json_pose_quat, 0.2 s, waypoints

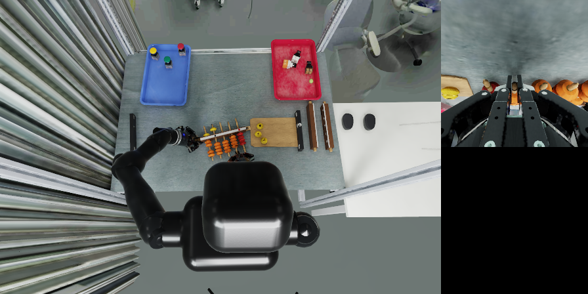R 351 -49 21, 65 17 -74, -27 96 -1, 10. L 421 143 15, 17 -60 -78, 96 27 0, 21. Camera 8 14 1247, 30 2 -96, 1 -100 -2
{"right": {"position": [0.351, -0.049, 0.021], "rotation": [0.355, -0.128, 0.925, 0.044], "gripper": 0.010}, "left": {"position": [0.421, 0.143, 0.015], "rotation": [0.263, 0.573, 0.751, -0.198], "gripper": 0.021}}

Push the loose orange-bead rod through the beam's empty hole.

{"right": {"position": [0.358, -0.047, 0.022], "rotation": [0.357, -0.128, 0.924, 0.044], "gripper": 0.000}, "left": {"rotation": [0.262, 0.573, 0.750, -0.198], "gripper": 0.000}}
